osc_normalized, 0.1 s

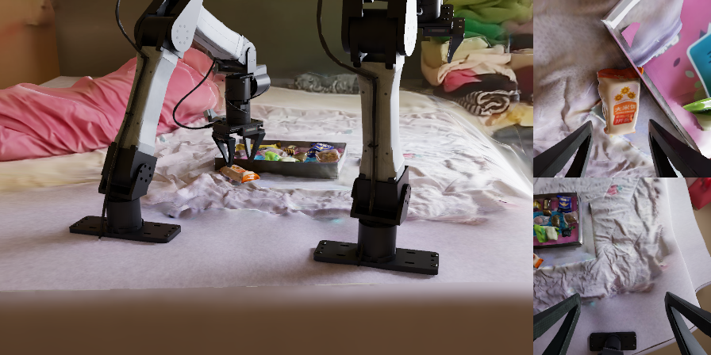R 268 -273 309, 48 -1 -88, -1 -100 1, 98. L 371 129 50, 1 0 -100, 83 -56 1, 62. Camera -917 -303 420, 92 26 -29, 27 -96 0

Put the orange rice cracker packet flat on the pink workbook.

[0.000, 0.000, 0.000, 0.000, 0.000, 0.000, -1.00, -0.004, 0.000, -0.057, 0.000, 0.000, 0.000, -0.26]
